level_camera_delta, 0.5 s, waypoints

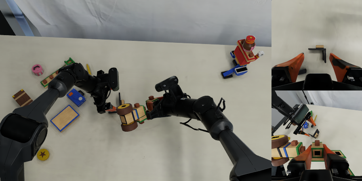R 59 821 374, -60 69 40, 75 32 57, 31. L -88 915 440, 49 87 4, 8 1 -100, 84. Camera 989, 0 89 46, 100 0 0

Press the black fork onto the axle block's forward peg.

R500500500500500500469 L526545499500500500499
